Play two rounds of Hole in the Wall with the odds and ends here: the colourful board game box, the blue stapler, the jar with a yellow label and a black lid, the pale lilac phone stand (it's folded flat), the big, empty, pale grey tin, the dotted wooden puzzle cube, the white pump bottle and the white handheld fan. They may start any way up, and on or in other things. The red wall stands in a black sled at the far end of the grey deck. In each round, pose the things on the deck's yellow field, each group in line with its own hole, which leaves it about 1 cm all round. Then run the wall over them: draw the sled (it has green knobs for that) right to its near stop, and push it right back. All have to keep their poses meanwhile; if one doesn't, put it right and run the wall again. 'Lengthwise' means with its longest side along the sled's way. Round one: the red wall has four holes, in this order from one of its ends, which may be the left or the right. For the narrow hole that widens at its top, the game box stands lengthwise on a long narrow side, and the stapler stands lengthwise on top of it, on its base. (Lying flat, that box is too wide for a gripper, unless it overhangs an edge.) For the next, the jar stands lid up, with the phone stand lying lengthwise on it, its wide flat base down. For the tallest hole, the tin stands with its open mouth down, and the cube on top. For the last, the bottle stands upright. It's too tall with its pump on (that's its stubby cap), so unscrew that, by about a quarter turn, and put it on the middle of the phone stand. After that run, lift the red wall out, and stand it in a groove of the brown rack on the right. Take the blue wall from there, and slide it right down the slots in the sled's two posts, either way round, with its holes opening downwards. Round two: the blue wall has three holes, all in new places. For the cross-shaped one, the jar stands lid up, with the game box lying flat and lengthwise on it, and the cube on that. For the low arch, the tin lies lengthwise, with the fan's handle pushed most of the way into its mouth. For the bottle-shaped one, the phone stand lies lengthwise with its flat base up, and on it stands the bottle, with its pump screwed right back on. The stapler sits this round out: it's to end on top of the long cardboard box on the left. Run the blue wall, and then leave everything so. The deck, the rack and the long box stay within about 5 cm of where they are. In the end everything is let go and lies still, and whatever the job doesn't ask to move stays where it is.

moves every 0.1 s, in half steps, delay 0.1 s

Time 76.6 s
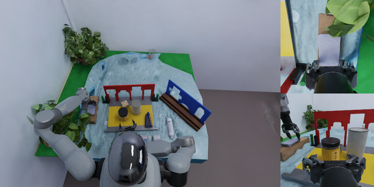C557 R470825396471526592595500530101e581783330 L391835434498597524400500491067e366717340

L500490497
L500478497
Re502512481 L500470500
Re503514477 L500470503e503468502
R506504499 L502474501e506466505
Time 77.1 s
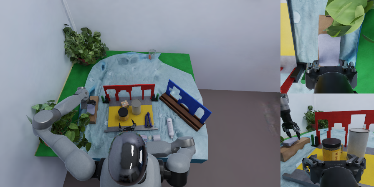C557 R470824396471526592595501530101e581784329 L391831433498597523400500491067e365715339

R506502502 L500478503
R504500501 L502484501
R504500501 L501486498
R504502501e504508485 L501486498e506476505
R504502501e503510482 L500486500e509470507
